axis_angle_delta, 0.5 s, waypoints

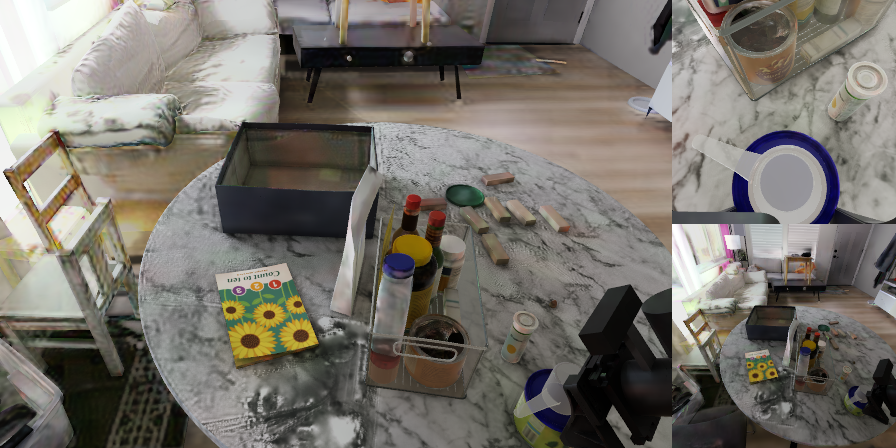R 305 15 56, 63 8 -77, 13 -99 0, 74. Camera 286 447 585, 60 -51 -62, -63 -78 3

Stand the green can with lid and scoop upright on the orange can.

position: -0.1 0.1 0.0; rotation: -0.02 0.97 -0.25 0.8; gripper: 6.0
